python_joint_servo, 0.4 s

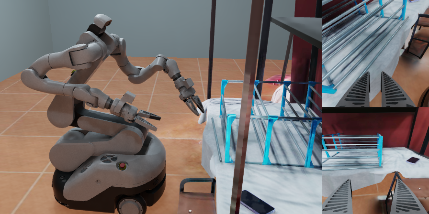R joints -129 3 7 -164 6 -17 6, 334 -248 159, 93 2 -37, 1 -100 -2, 118. L joints 42 38 17 -139 4 79 -41, 533 128 87, 59 -34 -73, -70 -67 -25, 31. Base. Camera 585 -1797 819, -14 93 -34, 99 15 0
right.servo_j([-2.249, 0.052, 0.130, -2.870, 0.100, -0.303, 0.105])
right.gripper.move(0.118)
left.servo_j([0.735, 0.670, 0.291, -2.418, 0.075, 1.385, -0.716])
left.gripper.move(0.031)
base.move(0.000, 0.000, 0.000)

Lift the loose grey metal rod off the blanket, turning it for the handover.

left.servo_j([0.406, 0.643, 0.603, -2.179, 0.316, 1.385, -0.987])
left.gripper.move(0.032)
